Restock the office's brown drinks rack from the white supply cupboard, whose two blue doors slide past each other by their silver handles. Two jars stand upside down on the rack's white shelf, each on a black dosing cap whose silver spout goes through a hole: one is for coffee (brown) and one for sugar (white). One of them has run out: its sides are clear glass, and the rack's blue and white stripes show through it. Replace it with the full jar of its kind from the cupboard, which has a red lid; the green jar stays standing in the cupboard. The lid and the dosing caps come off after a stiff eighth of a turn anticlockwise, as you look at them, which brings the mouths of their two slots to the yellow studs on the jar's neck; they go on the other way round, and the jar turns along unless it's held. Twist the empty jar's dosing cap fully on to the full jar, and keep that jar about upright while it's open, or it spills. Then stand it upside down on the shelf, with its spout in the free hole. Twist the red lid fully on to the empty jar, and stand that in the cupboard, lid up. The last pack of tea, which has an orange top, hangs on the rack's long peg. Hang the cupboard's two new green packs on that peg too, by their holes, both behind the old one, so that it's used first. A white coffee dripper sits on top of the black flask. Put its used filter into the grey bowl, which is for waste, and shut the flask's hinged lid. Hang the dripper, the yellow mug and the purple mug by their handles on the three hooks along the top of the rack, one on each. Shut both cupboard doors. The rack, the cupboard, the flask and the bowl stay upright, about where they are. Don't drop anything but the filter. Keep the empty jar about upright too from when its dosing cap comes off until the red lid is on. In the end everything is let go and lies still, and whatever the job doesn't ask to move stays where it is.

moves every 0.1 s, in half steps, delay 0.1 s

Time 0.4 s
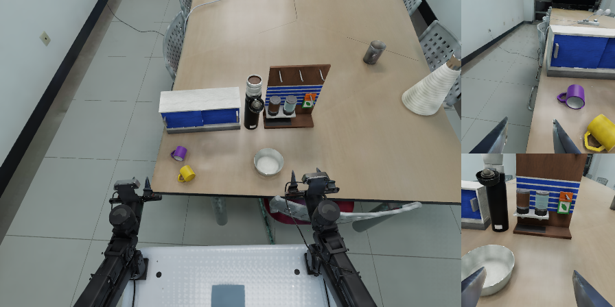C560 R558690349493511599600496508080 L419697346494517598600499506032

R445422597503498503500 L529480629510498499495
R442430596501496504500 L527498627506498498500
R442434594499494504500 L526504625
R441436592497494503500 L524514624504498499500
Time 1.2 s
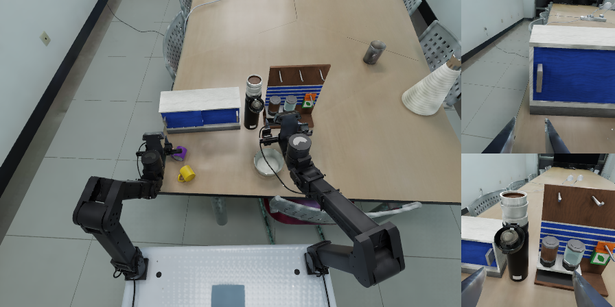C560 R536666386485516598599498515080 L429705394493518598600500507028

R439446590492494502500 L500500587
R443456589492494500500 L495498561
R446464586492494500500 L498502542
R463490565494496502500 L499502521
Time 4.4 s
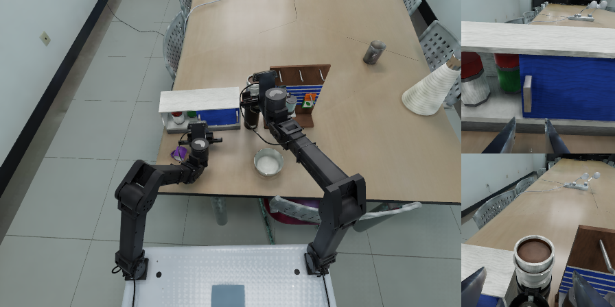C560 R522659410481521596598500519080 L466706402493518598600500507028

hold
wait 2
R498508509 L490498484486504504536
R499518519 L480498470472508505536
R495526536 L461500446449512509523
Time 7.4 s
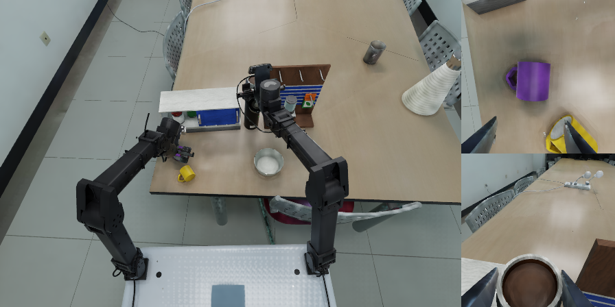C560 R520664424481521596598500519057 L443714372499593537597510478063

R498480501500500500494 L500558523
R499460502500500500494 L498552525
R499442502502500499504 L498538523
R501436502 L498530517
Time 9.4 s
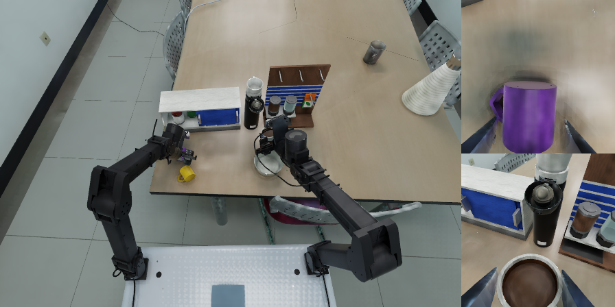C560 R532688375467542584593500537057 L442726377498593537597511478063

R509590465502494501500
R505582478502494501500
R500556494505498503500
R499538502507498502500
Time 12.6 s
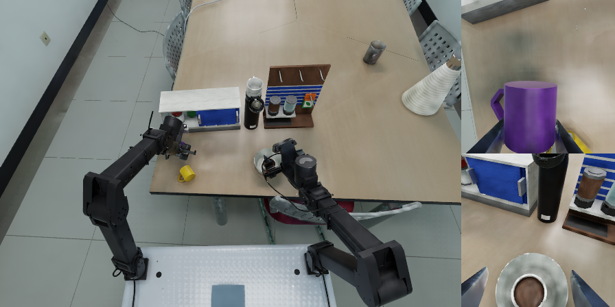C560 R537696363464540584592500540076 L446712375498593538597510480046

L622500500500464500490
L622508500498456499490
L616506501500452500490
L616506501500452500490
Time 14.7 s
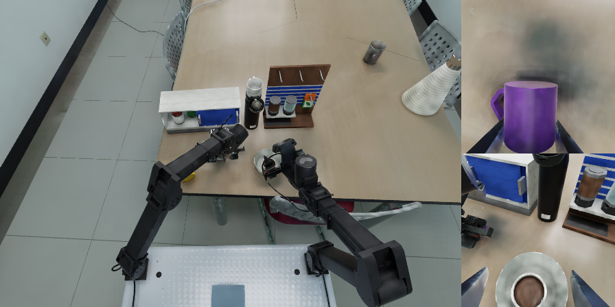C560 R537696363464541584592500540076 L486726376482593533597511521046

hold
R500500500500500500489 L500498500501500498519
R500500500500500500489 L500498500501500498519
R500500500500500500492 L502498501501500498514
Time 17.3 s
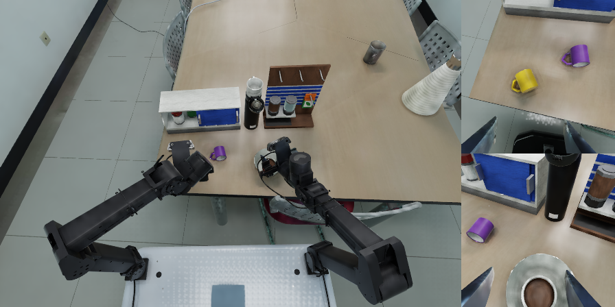C560 R528696363461549578590501544065 L458682341491575565599502512063

R381524481452486490500 L426542573542514504500
R385528478451486488500 L427542579544516501500
R387526478451488488500 L423526561544518501500
R386524476451488486500 L417510546542518502500
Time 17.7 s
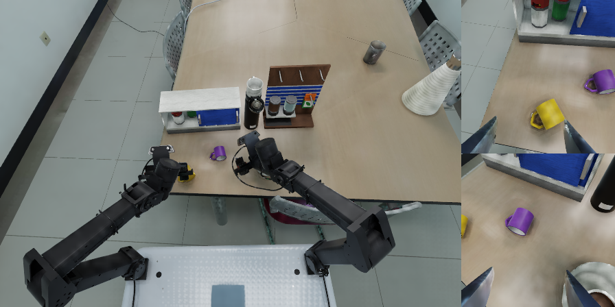C560 R504698361456571556584510553065 L440693351494558581600500507063

R386524476451486486500 L407484522540518502500
R385524472449484488500 L398474504535518501500
R385524470449484488500 L392468489534518504500
R386522467449484486500 L393470484532520504500
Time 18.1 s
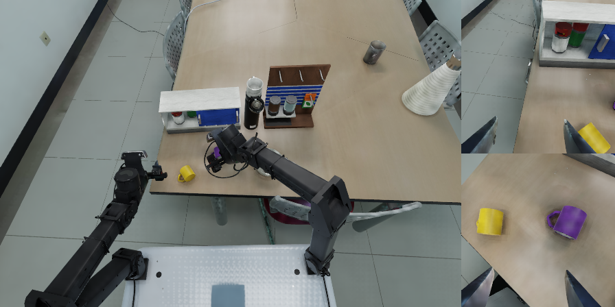C560 R480701358457586529579520558065 L418690352498539592600498503063

R399530468455486487500 L418474486526518504500
R413540469460488488500 L444476490519518503500
R451548478473494491500 L477484498513514503500
R479550483486498493500 L499492502507510502500
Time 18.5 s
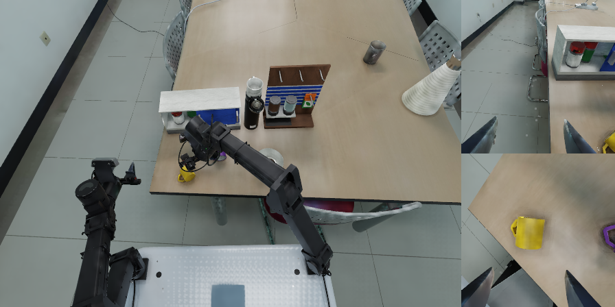C560 R462707355461592505576529559065 L403687349503527596600498497063

R498528492 L507498504503506503500
R497510497 L505498505
R499504496 L503498503
R500504494 L501498504
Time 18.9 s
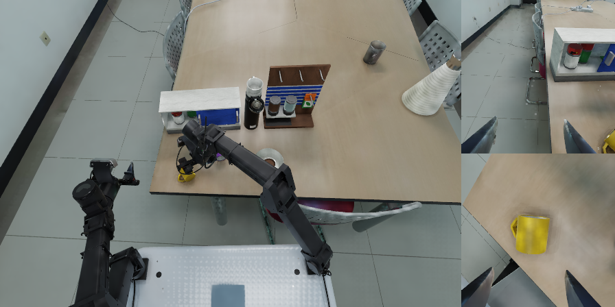C560 R461710355461592504576529558065 L404687350505527596600499495063

R501504496
R501504496
R501502496
R501502498
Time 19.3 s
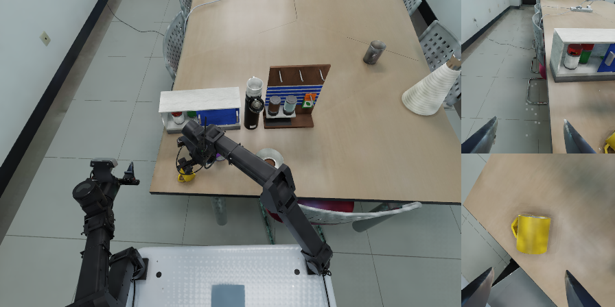C560 R461710354461592504576530558065 L404687350505526596600500495063

R503502497
R504502499
hold
hold
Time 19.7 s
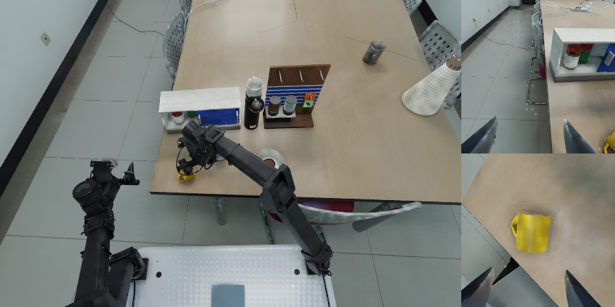C560 R461711354462593503576529558065 L404687350506526596600500494063

hold
R493510498510504497500
R488524495517508495500
R473538491530514494500
R465544493536518497500
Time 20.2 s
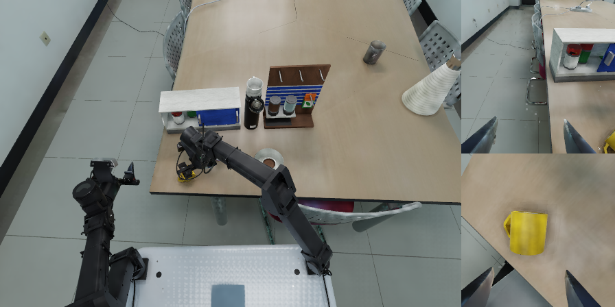C560 R460717352467594512580521557065 L404687350506526596600500494063

R467544507527514499500
R470540520515508502500
R479532524507504502500
R489532521
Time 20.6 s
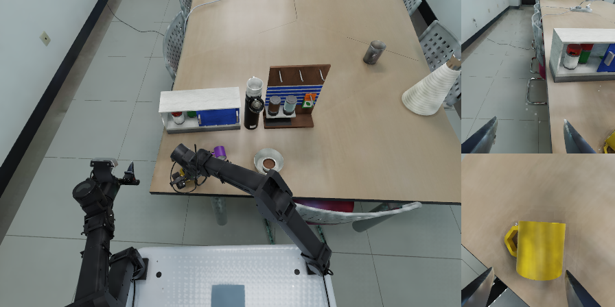C560 R455725352469592523582514555065 L404687350506526596600500494063

R493512512
R494502510
R495498505
R495498503
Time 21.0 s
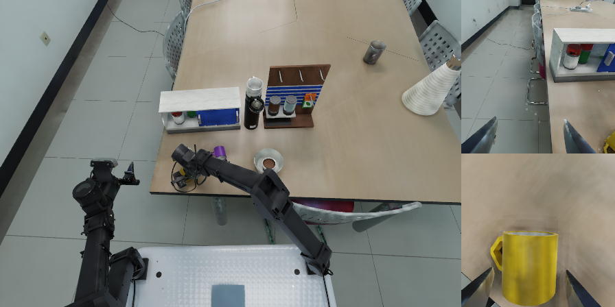C560 R455727353469592524583513554065 L404687350506526596600500494063

R497498503
R497498505
R497498503
hold
hold
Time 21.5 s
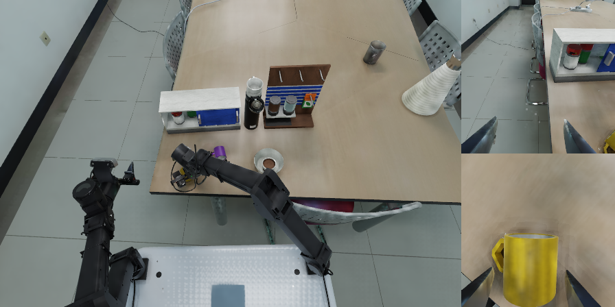C560 R454727354469592525583514554065 L404687350506526596600500494063

hold
hold
R500500500500500500469
R500500500500500500469
R500500500500500500481
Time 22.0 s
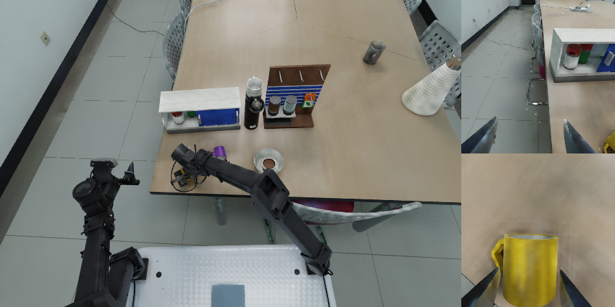C560 R454727354469592525583513554046 L404687350506526596600500494063

R500500500500500500489
R500500500500500500489
R500500500500500500489
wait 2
R502490499
R501480498
R505458497
R509438494
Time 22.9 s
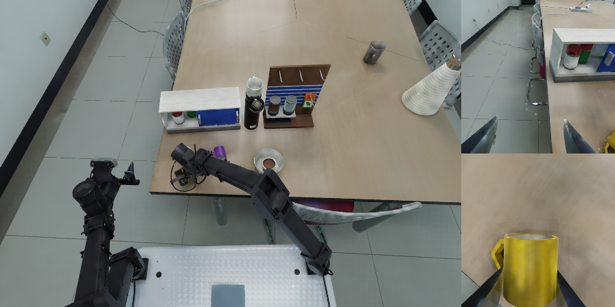C560 R454725354469592525583513554046 L404687350506526596600500494063

R519422495502502506490
R527414499503506510490
R557414522508522531490
R585420542514536548490
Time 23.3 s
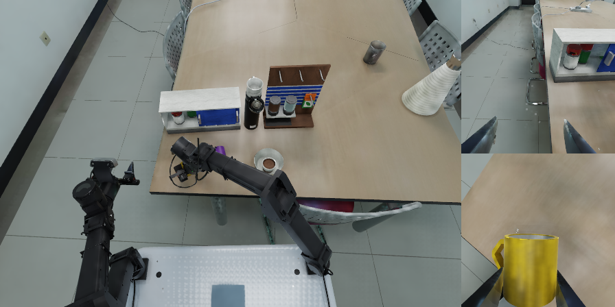C560 R459711352464589528584518551046 L404687350506526596600500494063

R597414564521546565490
R589406572525546572490
R585412567523544573490
R586416562523544573490
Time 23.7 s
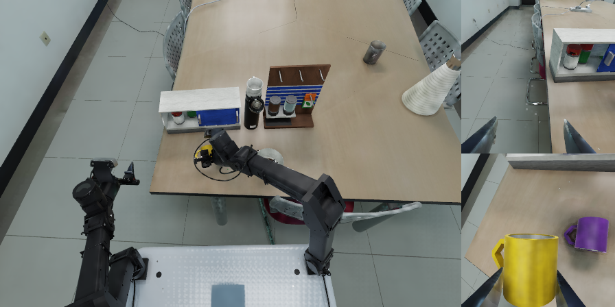C560 R480698365447567552584546528046 L404687350506526596600500494063

R590420561524544570490
R594422560524544570490
R596422560527544572490
R598424559527544572490
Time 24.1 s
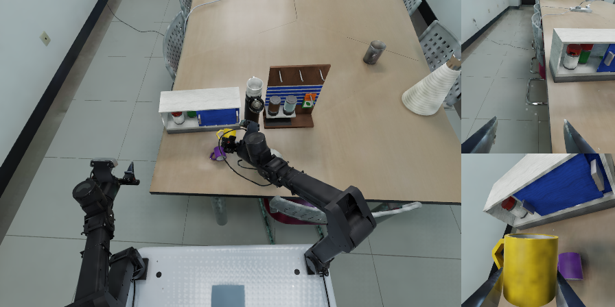C560 R498688376446535576566574513046 L404687350506526596600500494063

R602426558527544572490
R606428557526546570490
R608438557526546570490
R610448556524546570490
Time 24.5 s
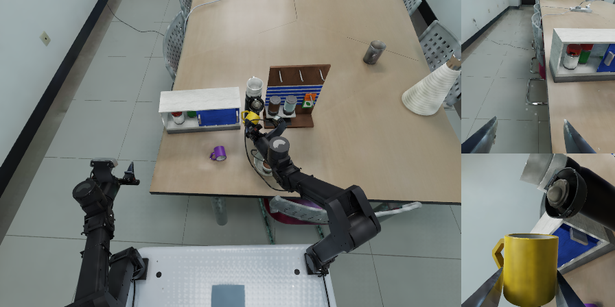C560 R517677388464503593533594510046 L404687350506526596600500494063

R611456554524546570490
R612456551526546568490
R590462545522536554490
R568466538519526543490
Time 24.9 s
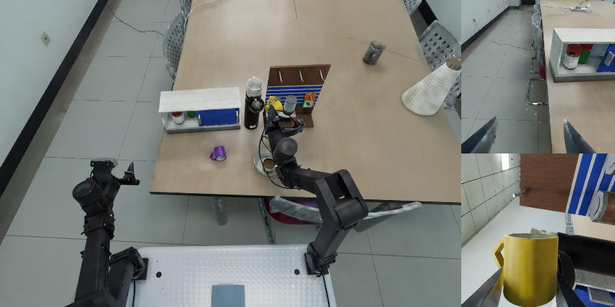C560 R536672398495483598499598517046 L404687350506526596600500494063

R537478530512514524490
R513488526507506511490
R502492524
R502494524
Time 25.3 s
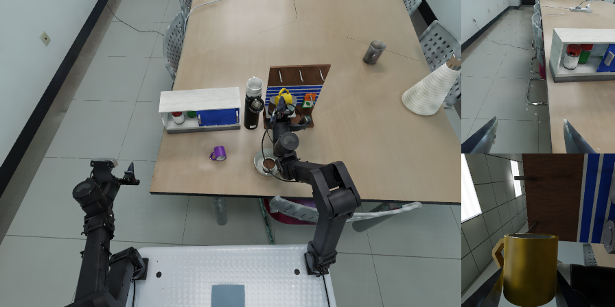C560 R541669404504478597490597523046 L404687350506526596600500494063

R501496520
R498498517
R498498509
hold
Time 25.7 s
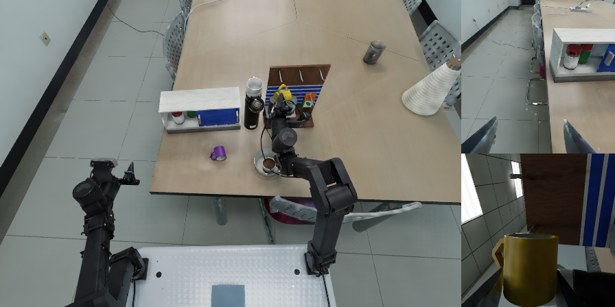C560 R541669407504478597490597523046 L404687350506526596600500494063

hold
hold
R499498511
R499498519501496498490
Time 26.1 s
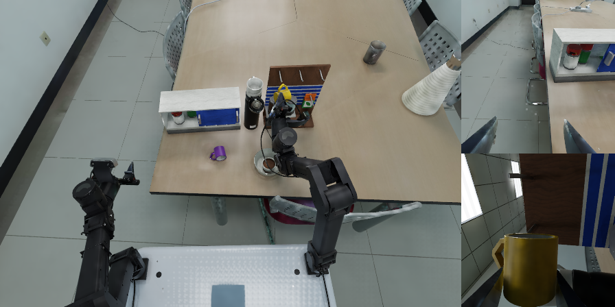C560 R540669408504477597490597523046 L404687350506526596600500494063

R500498533
R500500541
R498500540
R497502536
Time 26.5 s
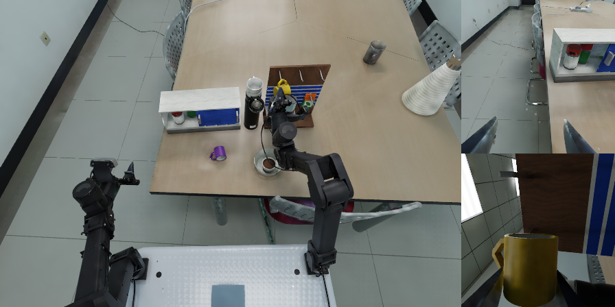C560 R541669415503477597490597523046 L404687350506526596600500494063

R498508532
R499516527
R499516521
R500510515
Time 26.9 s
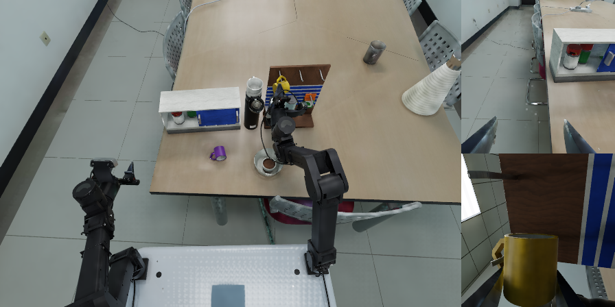C560 R541672420503478597490597522046 L404687350506526596600500494063

R500502506
hold
hold
hold
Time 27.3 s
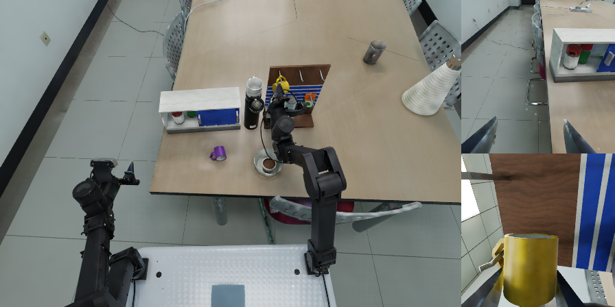C560 R541672421503478597490597522046 L404687350506526596600500494063

R500496500
hold
hold
hold
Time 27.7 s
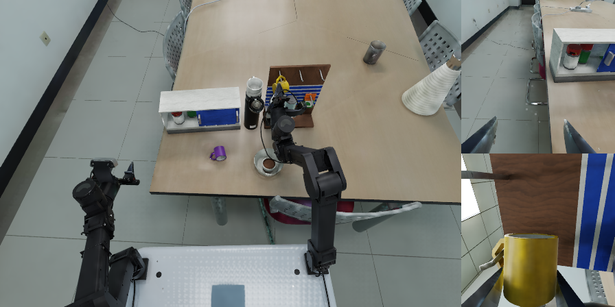C560 R541672421502477597490597523046 L404687350506526596600500494063

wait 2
R500502500500500500519 L514510521500500500493
R498504501499500498519 L529518542502498499493
R498506501499500498514 L548528572504492499495
R498508501 L558534595506488498500
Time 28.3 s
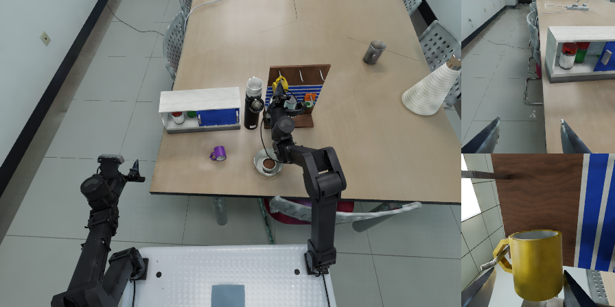C560 R541672421502477597490597523063 L411691357507527596600501492057

R499512482 L562536606508486498500
R501514463 L562526610512486497500
R498520436497498497500 L563524610512486497500
R491514418499498496500 L565526607510486497500
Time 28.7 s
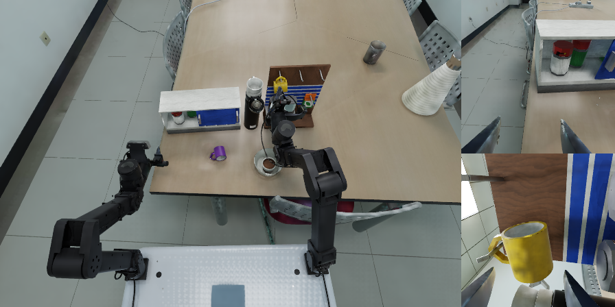C560 R541676415501479598491597521063 L425700378503526597600501497056

R473518426491486480500 L566530605510486497500
R456522443480474462500 L566534605508488498500
R441528455470462448500 L552530588506490498500
R434540459465458443500 L535522570503490497500
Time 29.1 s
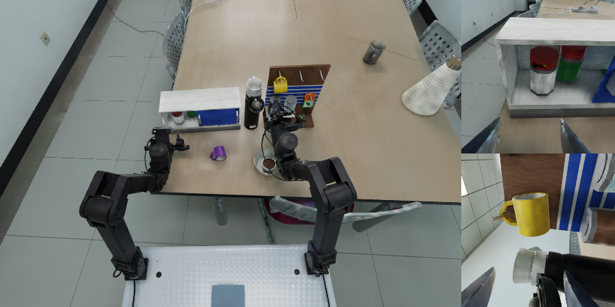C560 R534678403484489598506599512063 L439707398499522598600501501056

R434548459462458440500 L512512545503492497500
R434552459461458438500 L499510527
R433552457461456438500 L495508520
R433550455461456438500 L493506520
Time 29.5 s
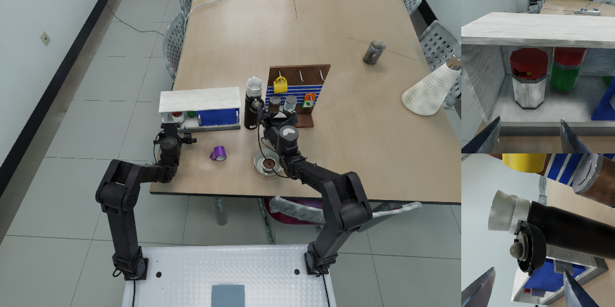C560 R522684397459520589539592497063 L441710405496521598600500504056

R436550452461456438500 L494506516
R439550448461454438500 L495506512
R443552447461454438500 L498504507
R443558447461456438500 L496504501
